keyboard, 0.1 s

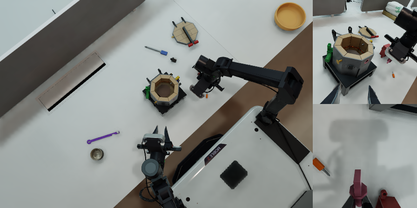R 204 1138 357, -14 99 3, -75 -13 65, 10. L 1 968 110, 13 27 95, 97 -23 -7, 33. Camera 1200, -2 98 22, 100 2 0

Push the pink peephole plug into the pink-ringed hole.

R> a4 r7 s6 j4 x10 L> d5 r2 w3 k1 q2 l3 x5
